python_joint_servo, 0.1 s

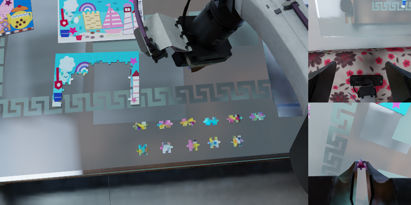R joints 17 148 138 -80 -31 -90, 457 -93 17, -15 49 -86, 95 30 0, 15. L joints 10 85 111 -87 6 9, 277 340 294, 50 -1 -87, -1 -100 1, 87. Camera 155 -28 704, 32 1 -95, -7 -100 -3
right.servo_j([0.303, 2.587, 2.415, -1.390, -0.542, -1.565])
right.gripper.move(0.015)
left.servo_j([0.182, 1.482, 1.933, -1.511, 0.099, 0.163])
left.gripper.move(0.087)

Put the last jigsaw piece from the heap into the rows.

right.servo_j([0.307, 2.546, 2.421, -1.398, -0.525, -1.562])
right.gripper.move(0.010)
